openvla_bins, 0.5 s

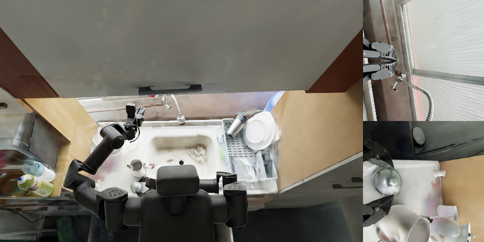R -277 417 1373, -84 12 53, 18 -86 47, 60. L -251 -82 1343, 9 -54 83, 99 9 -5, 0. Camera 1561, 1 -48 -88

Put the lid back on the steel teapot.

121 130 134 127 128 128 108 128 128 128 128 128 128 0
